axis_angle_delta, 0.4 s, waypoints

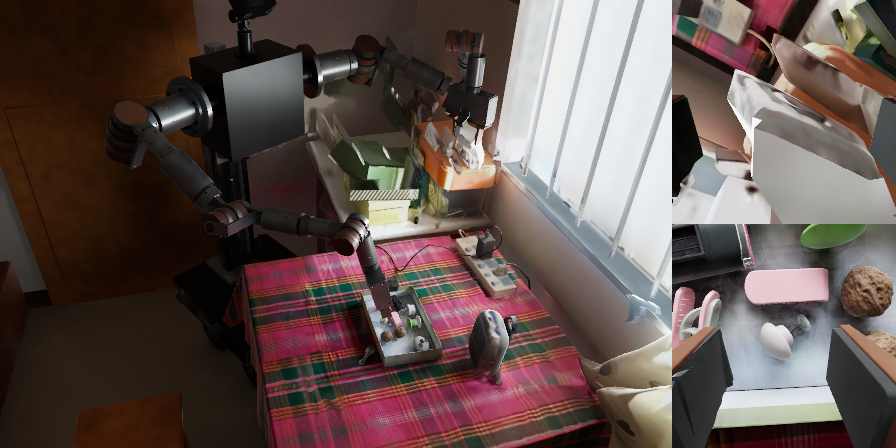R 634 -83 62, 17 21 -96, 85 -52 4, 43. L 478 427 344, 0 2 -100, -100 -3 0, 72. Camera 1400 -949 1117, -61 55 -56, 67 74 0

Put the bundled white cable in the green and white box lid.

right position: 0.4 -0.9 0.8; rotation: -0.03 -0.02 1.00 7.9; gripper: 3.2
left position: 0.0 0.0 0.0
